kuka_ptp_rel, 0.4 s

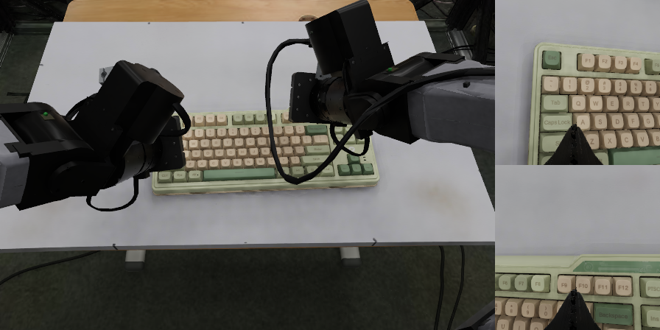R joints 30 91 54 -14 9 27, 367 -132 118, 62 17 -77, 5 -98 -17, 0. L joints -46 86 49 -17 -21 -44, 298 85 112, 63 -15 -76, 1 -98 20, 0. Camera -15 -25 589, 49 -2 -87, -2 -100 2

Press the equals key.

R: PTP_REL {A1 0.23, A2 0.50, A3 0.03, A4 0.50, A5 0.14, A6 0.14}
R: GRIP(0.4)
L: PTP_REL {A1 -0.20, A2 0.56, A3 0.06, A4 0.59, A5 0.01, A6 -0.03}
